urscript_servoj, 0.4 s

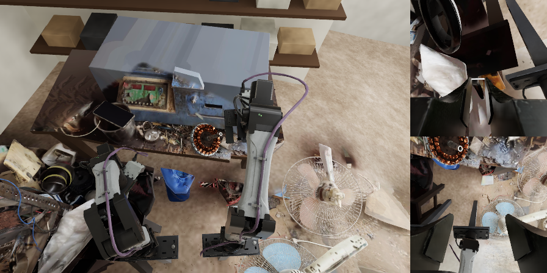R joints -11 86 111 -87 -6 -11, 278 -193 315, 47 2 -88, 2 -100 -1, 87. L joints 24 82 52 -62 -3 56, 166 266 76, -5 4 -100, -54 -84 -1, 21. Camera -112 -42 984, 51 -3 -86, -5 -100 1
servoj([-0.1938, 1.5027, 1.9390, -1.5255, -0.1091, -0.1887]) # right
rq_move(0) # right
servoj([0.4178, 1.4281, 0.9116, -1.0813, -0.0566, 0.9817]) # left
rq_move(193) # left

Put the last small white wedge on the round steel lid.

servoj([0.2118, 1.5208, 1.0559, -0.9586, -0.0410, 1.1505]) # left
rq_move(213) # left
